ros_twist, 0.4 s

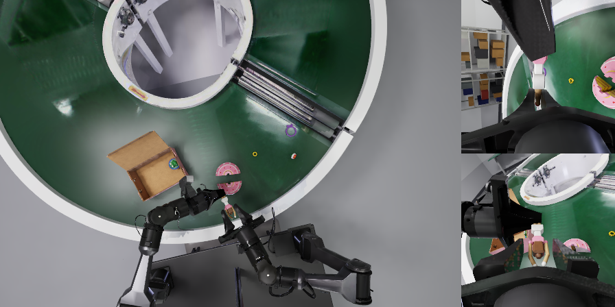R 235 -51 252, 87 29 -41, 10 -90 -42, 42. L 300 -35 246, 12 -86 -50, -17 48 -86, 6. Camera 380 -85 1189, 4 -2 -100, -26 -97 1

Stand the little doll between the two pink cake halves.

right_twist: {linear: {x: -0.002, y: -0.003, z: 0.011}, angular: {x: 0.00, y: 0.00, z: 0.00}}
right_gripper: {position: 0.043}
left_twist: {linear: {x: -0.013, y: 0.014, z: -0.037}, angular: {x: -0.10, y: 0.62, z: 0.28}}
left_gripper: {position: 0.000}
